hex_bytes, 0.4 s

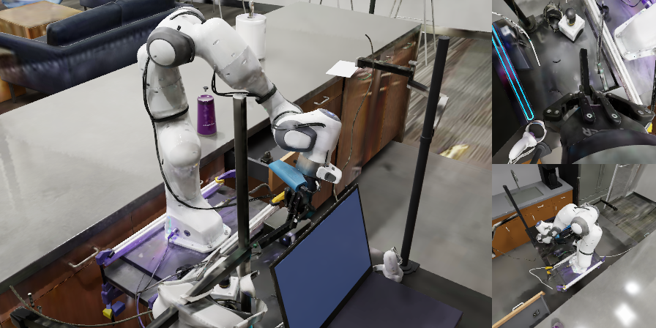R 134 954 1244, -27 95 -15, -47 0 89, 19. Camera 1029, 0 52 86, 100 0 0

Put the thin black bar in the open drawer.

56BCEB62A7AA5F3B7FFF1
